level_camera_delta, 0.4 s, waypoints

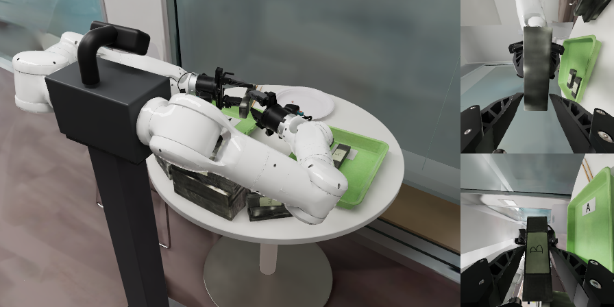R 53 676 1165, -63 -4 77, 1 100 7, 41. L 51 673 1204, 96 0 -28, 1 100 7, 45. Camera 922, -1 60 80, 100 1 0

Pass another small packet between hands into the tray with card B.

R500499500500500500484 L494500501500500500517
